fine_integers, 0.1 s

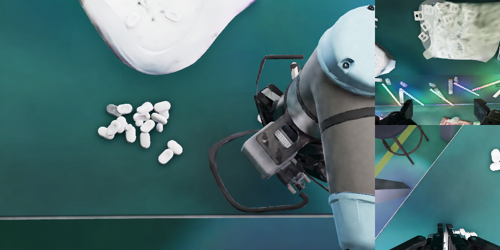R 279 -146 26, -2 0 -100, 79 62 -2, 7. L 371 362 418, 47 0 -88, -1 100 0, 87. Camera 96 41 790, 27 -8 -96, 0 -100 9
27939,-14624,2561,-13643,-28072,163,731,37128,36184,41827,-112,26554,-27,8723

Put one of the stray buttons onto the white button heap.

27908,-14645,2164,-14233,-27955,43,0,37129,36183,41827,-112,26554,-27,8726
